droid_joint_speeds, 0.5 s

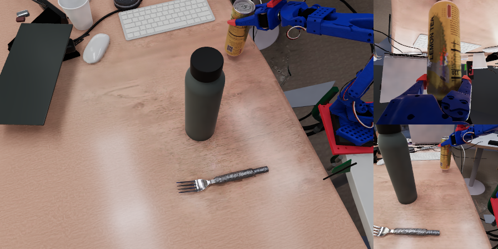R joints 43 5 19 2 94, 244 -225 139, 65 -60 -46, 68 73 1, 51. Camera 350 320 605, 3 -45 -89, -100 -7 0

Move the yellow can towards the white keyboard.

[0.00, 0.10, 0.08, -0.19, 0.00, 0.65]
